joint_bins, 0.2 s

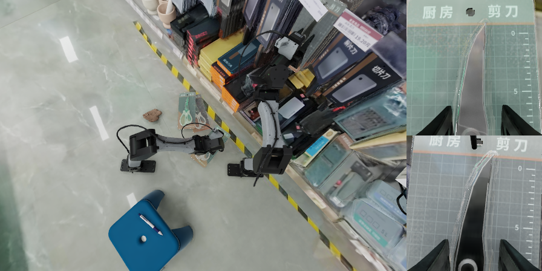R joints 0 81 75 41 38 -28, 402 -414 523, 65 -61 44, -71 -69 9, 41. L joints -78 117 75 -24 -20 -37, 153 -125 18, 41 -30 -86, -59 -81 0, 41. Camera -108 -102 957, 31 4 -95, 5 -100 -3

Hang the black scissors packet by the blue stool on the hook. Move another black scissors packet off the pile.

126 131 129 132 127 127 0 128 128 128 128 128 128 0
